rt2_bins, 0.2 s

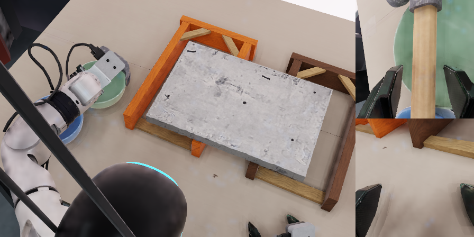R 265 -145 21, 70 65 -30, 61 -76 -21, 82. L 387 345 75, 54 38 -75, -23 -80 -56, 42. Camera -99 -105 893, 49 23 -84, 42 -91 0

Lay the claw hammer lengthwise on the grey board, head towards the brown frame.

0 128 128 128 128 128 128 0 128 128 128 128 128 128 142
